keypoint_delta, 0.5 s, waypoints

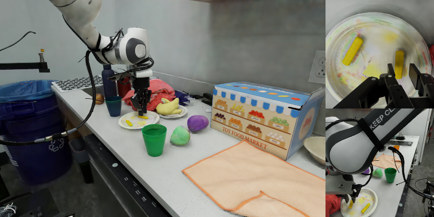R -97 317 758, 0 100 -1, 45 1 90, 29. Camera 351, -1 37 93, 100 2 0

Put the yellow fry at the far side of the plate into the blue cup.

R498516497502501506498500498
